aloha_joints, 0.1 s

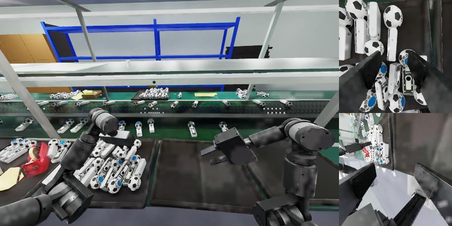R joints 146 -97 82 103 56 -119 -115, 461 -169 226, 17 74 -65, -7 -65 -75, 65. L joints -135 -98 121 -89 -10 113 -26, 612 264 138, 34 -6 -94, -17 -99 0, 42. Torso joints 502. Base. Camera 138 -2 637, 87 0 -49, -1 -100 -2
[-2.355, -1.715, 2.107, -1.562, -0.172, 1.975, -0.455, 0.49, 2.548, -1.688, 1.437, 1.802, 0.979, -2.071, -2.005, 0.75, 0.502, 0.000, 0.000, 0.000]

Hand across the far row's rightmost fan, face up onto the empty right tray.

[-2.365, -1.703, 2.097, -1.466, -0.191, 1.878, -0.407, 0.49, 2.548, -1.688, 1.437, 1.802, 0.979, -2.071, -2.005, 0.75, 0.502, 0.000, 0.000, 0.000]
